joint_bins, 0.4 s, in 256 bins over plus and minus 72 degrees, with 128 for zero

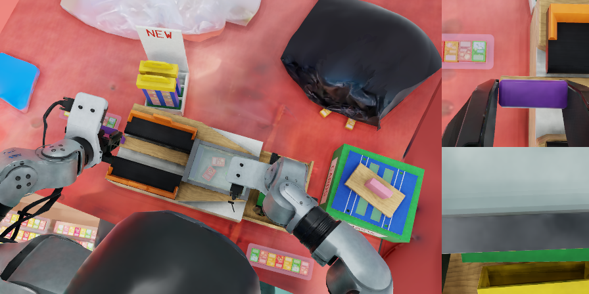R joints -68 -24 73 6 -2 56 59, 245 -36 45, -3 10 -99, 99 14 -1, 80. L joints 26 60 29 -37 -96 48 39, 190 274 130, 56 10 -82, 19 -98 1, 34. Camera 115 -1 788, 22 11 -97, 46 -89 0

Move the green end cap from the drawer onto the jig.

129 128 128 129 128 127 128 228 128 128 128 128 128 128 128 81
